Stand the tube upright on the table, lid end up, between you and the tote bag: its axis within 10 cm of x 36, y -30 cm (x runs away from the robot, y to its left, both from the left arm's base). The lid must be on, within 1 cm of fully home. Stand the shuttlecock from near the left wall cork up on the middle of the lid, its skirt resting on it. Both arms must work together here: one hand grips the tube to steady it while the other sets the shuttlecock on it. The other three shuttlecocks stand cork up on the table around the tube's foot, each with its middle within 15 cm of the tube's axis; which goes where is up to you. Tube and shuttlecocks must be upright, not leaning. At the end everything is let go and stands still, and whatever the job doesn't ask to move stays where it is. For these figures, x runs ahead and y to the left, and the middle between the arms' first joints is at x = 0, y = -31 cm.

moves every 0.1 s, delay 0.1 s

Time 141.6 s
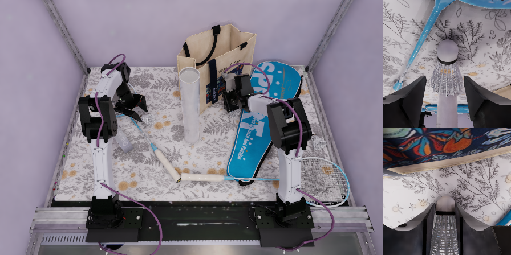C559 R539738424467570563589500546029 L442733404516598490541503591052

R505476494500501500490 L499518502502504500500
R508466491501502500490 L499514500501503500500
R518459485502504500490 L499510500501503500500
R529456481503506501490 L499509499
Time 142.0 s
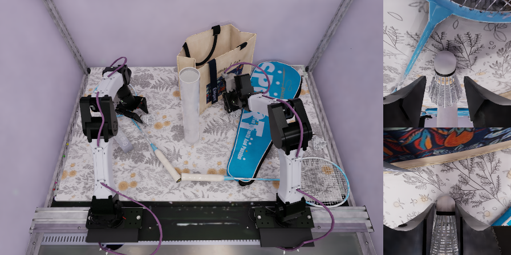C559 R539736423468572561589501546029 L442736405516598491542502591052

R530465482503507501490 L499509499
R537479477500508500490 L499509498
R538491475499508500490 L499508498
R542497469498508500490 L499508498
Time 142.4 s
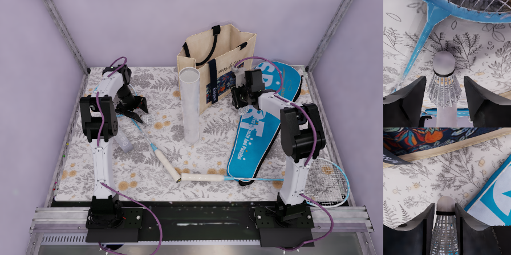C559 R548726420471569566591500541029 L442736405516598491542502591052

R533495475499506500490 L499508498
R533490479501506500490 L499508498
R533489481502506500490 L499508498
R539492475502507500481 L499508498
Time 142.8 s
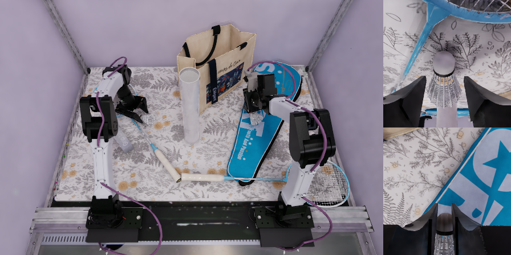C559 R560726414477572566595501533010 L442736406516598491542502591052

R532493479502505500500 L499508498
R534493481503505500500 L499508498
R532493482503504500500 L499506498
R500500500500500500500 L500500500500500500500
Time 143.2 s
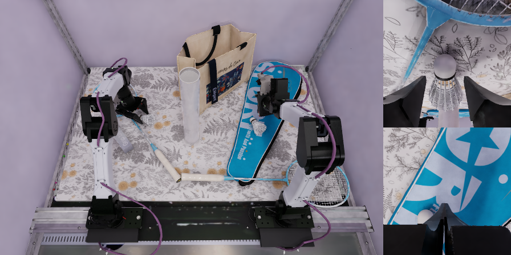C559 R572726408483572567597501524000 L442738405516598490544502590052

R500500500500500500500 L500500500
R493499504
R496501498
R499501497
